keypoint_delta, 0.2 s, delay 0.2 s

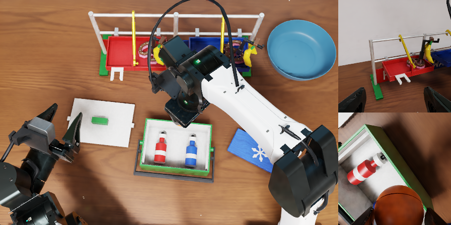R 29 768 265, -16 98 -5, 67 15 72, 45. L -223 662 231, 36 3 93, 93 0 -36, 55. Camera 901, -1 94 33, 100 1 0

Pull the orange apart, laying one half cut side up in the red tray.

R522471522445475526456497489 L537494506513508490509484500
